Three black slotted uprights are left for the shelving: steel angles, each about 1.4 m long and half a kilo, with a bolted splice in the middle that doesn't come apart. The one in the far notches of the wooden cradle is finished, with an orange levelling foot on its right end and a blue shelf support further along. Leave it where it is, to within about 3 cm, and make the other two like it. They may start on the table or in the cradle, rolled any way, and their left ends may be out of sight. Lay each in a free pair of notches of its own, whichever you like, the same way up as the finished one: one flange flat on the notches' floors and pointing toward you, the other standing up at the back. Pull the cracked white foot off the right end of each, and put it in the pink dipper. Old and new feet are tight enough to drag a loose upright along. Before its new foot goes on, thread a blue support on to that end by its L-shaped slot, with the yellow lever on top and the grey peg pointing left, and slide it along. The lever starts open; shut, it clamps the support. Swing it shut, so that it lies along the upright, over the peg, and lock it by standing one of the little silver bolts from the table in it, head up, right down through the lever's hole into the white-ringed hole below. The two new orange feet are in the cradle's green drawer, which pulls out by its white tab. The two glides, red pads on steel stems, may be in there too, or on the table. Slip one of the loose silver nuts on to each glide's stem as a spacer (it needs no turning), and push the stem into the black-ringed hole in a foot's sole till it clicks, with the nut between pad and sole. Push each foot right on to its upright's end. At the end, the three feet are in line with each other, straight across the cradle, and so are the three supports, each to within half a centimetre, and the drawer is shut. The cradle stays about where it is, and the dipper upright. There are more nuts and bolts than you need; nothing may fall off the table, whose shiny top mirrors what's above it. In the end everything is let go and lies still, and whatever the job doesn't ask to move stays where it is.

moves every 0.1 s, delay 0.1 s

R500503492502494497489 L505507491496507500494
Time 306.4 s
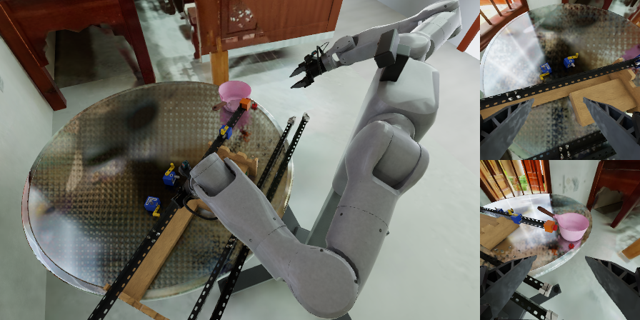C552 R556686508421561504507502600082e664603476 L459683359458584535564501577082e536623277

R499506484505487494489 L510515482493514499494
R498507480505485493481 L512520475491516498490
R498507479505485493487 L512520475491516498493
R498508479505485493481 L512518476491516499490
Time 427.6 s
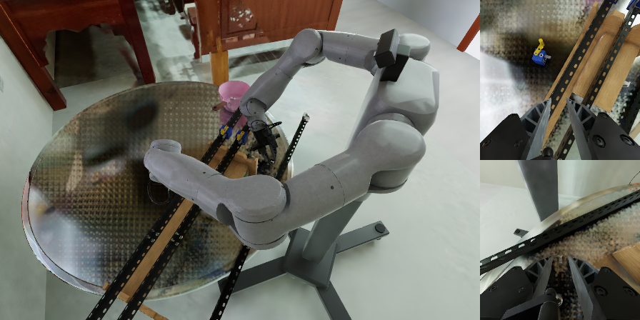C552 R535733430535579450418500442024e560621468 L448698373491595530599505512025e509612307

L495502527502483501500
L495505527503483501500
L495506527503483501500
L495508526503483501500
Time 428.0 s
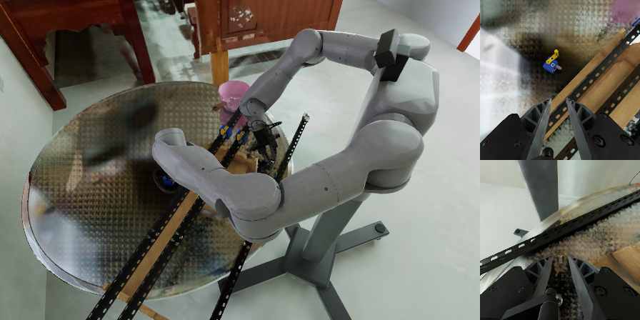C552 R535733430535579450418500442024e560621468 L444698384481594529592507538025e508618311

L495509526504483501500
L495512526504482501500
L495513527505482501500e499516520
L496514527506483501500e499512521
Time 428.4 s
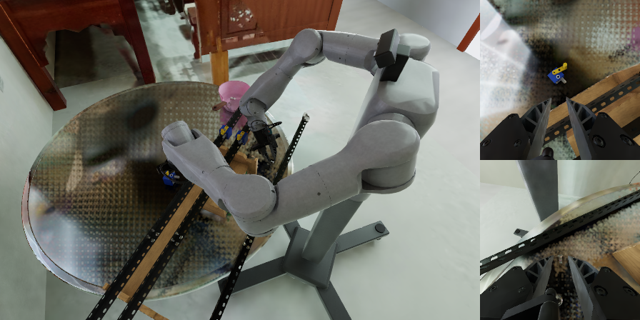C552 R535733430535579450418500442024e560621468 L441702394471592527578506562025e508627318

L493514524504483502500
L498509515502490500500
L500509515503492500500
L494508514503489501500e499503515
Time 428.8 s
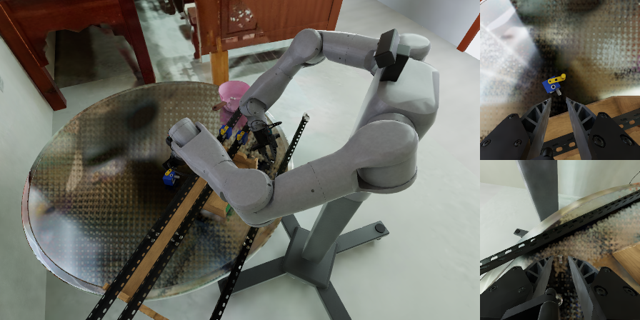C552 R535733430535579450418500442024e560621468 L438706402463589526564504576025e508632325

L498511516503490500500e499502517
L497504508501495501500
L498503507501495501500
L497505507501494501500
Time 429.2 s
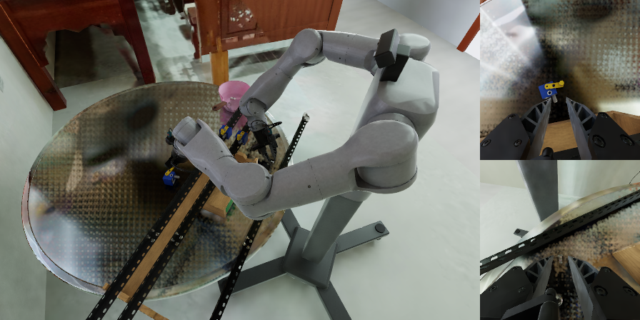C552 R535733430535579450418500442024e560621468 L437708407459588524555502584025e508633330

L499506509502495500500
L499504506502496500500
L499503505501496500500
L499503505501496500500e499498507
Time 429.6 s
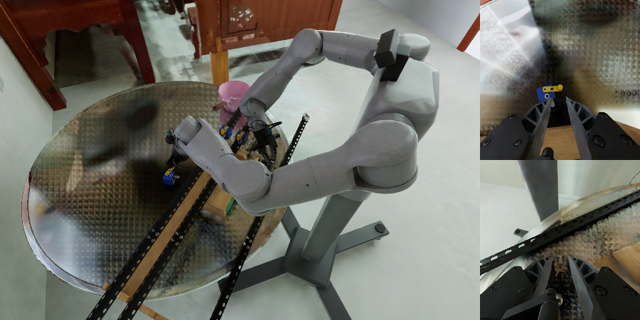C552 R535733430535579450418500442024e560621468 L436710410457587523549501587025e508635333

L499503506501497500500e499497507
L497502503500497501500
L498501503
L500501502
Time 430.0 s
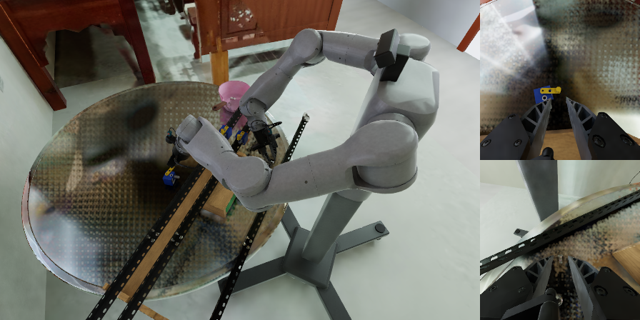C552 R535733430535579450418500442024e560621468 L435711412455587522545500589025e508634336

hold
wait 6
L495509501
L491516502500501500500
L493515501
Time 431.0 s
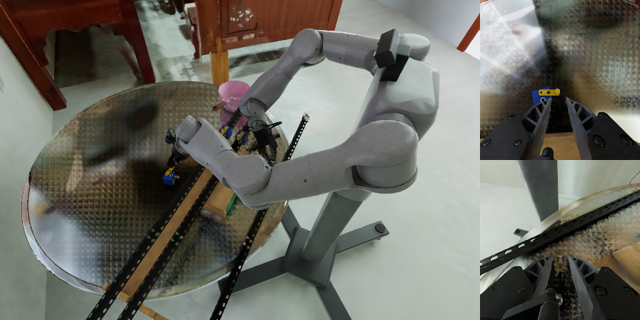C552 R535733430535579450418500442024e560621468 L434713413456587523545499589025e509635338

L494512501
L494511502
L495510501
L497506501
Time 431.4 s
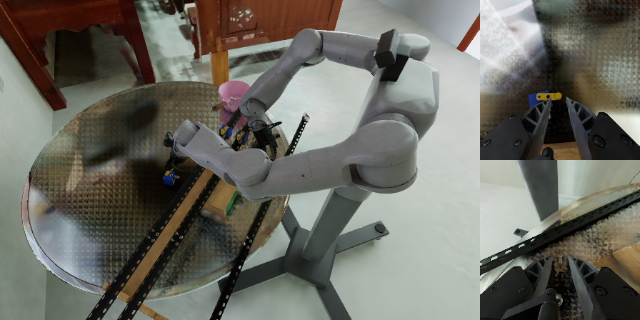C552 R535733430535579450418500442024e560621468 L432718413456587523545500589025e509636344

L498505501
L498505501
L497505501
L497505501
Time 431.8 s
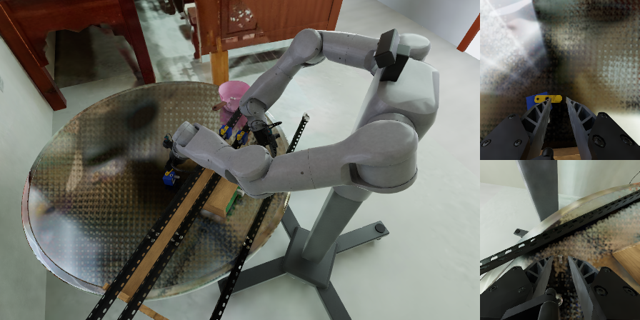C552 R535733430535579450418500442024e560621468 L431720414456587523545500589025e510636347

L497505500
L497505500
L498503500
hold
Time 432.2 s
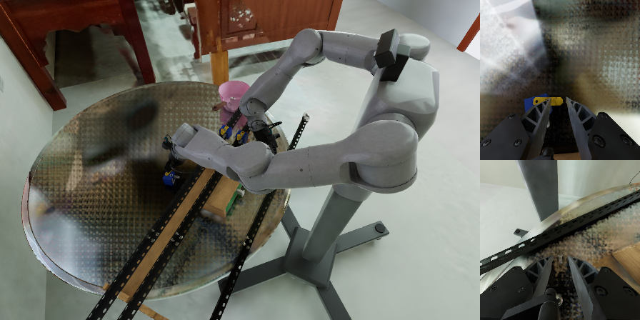C552 R535733430535579450418500442024e560621468 L430722414456587523545500589025e511637350

hold
L500500500500501501475
L500500500500501501475
L500501499500501500488
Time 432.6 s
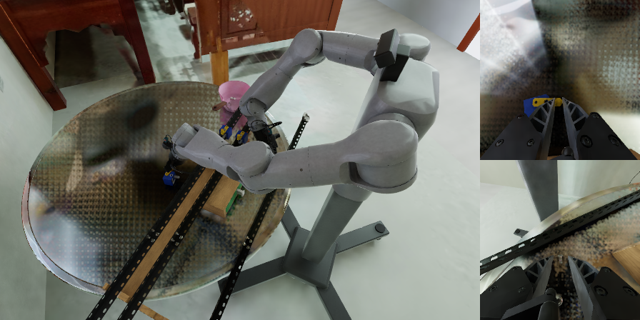C552 R535733430535579450418500442024e560621468 L429722415455586523545500589011e511637350

L500501499500500500490
L500501499499500500490
L500501499499500500490
hold
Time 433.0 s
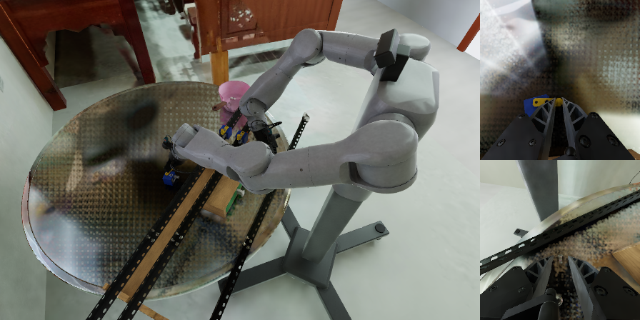C552 R535733430535579450418500442024e560621468 L429722415455586523545500589010e511637350

hold
hold
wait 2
L501486499
L502470499
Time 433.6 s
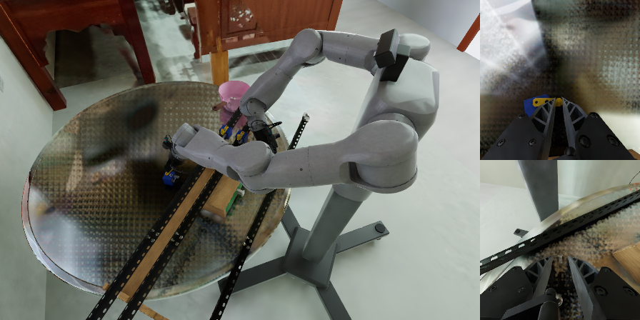C552 R535733430535579450418500442024e560621468 L430722414455587522546501589010e510636349

L511456504502506499490
L522452506503512498490
L530451505503515498490
L533449505502516498490
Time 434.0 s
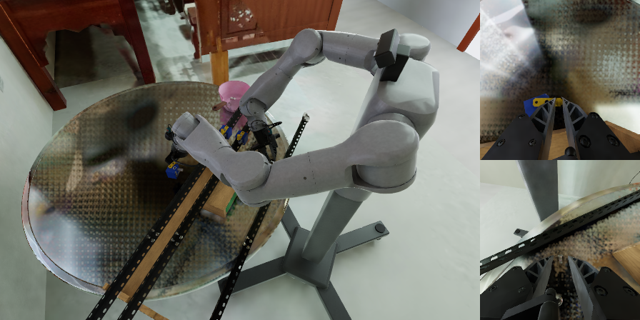C552 R535733430535579450418500442024e560621468 L438707414462588527555499583010e507631336

L535451504502517497490
L535452503502517497490
L538459499500517497490e497468475
L540463497500517497490e498466478
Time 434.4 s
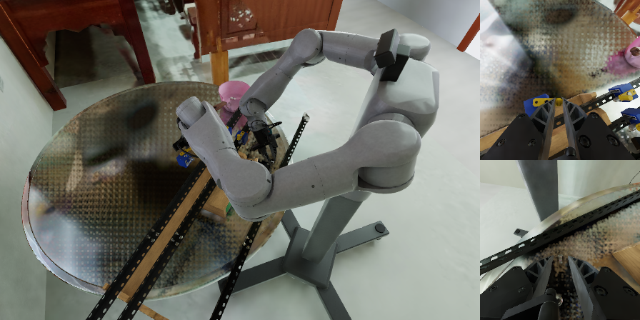C552 R535733430535579450418500442024e560621468 L454691415475590536574494567010e506624324

L535473491498515498490
L532481491498512498490
L530486492498511498490
L531488491497511498490e501467491
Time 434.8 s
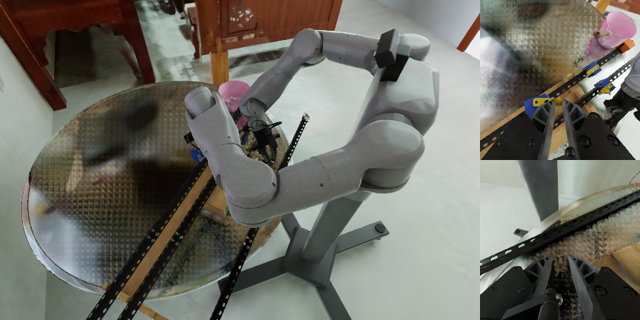C552 R535733430535579450418500442024e560621468 L469682412488592537586491551010e506613317

L531490488497512498490e502467492
L531491488497512498490
L517493493498507499490
L519494494498507499490e502481498
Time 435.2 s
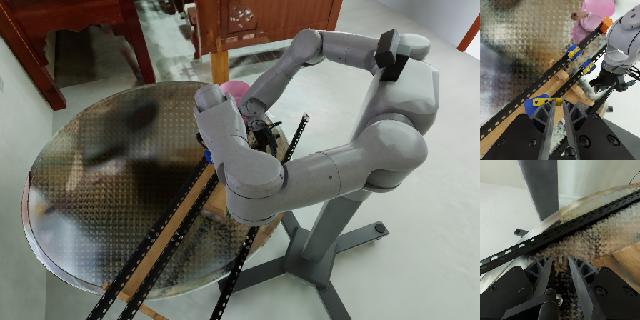C552 R535733430535579450418500442024e560621468 L482680408497594533592489537010e507603314

L527494490497510498490e504475498
L533493488496512498490
L518494494498507499490
L520496494499507499490
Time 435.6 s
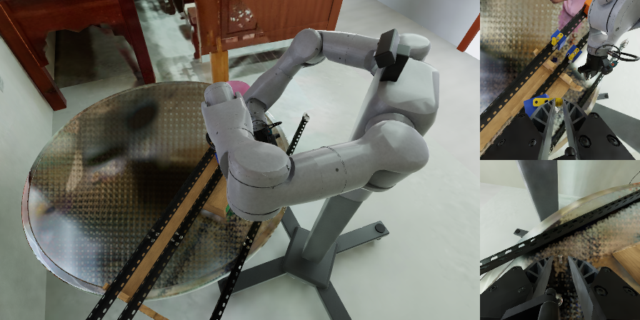C552 R535733430535579450418500442024e560621468 L493678404505596529596487525010e508596313

L528496490498510498490e504482498
L533496489497512497490e505480499
L529501489498513499490
L532506490500514499490
